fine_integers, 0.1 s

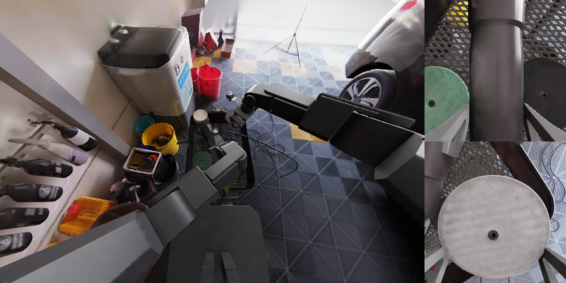R 637 -105 141, 13 15 -98, 78 -63 0, 95. L 515 1 48, 43 23 -87, 46 -89 0, 57. Base. Camera 218 25 656, 50 1 -87, 0 -100 -1
63719,-10499,14100,-27472,-13171,-2762,9527,51500,102,4797,-28422,-6931,-7427,5741,0,0,0

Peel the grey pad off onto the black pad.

63686,-10620,14117,-27472,-13171,-2762,8481,51699,-358,5099,-28455,-7112,-7262,4654,0,0,-1
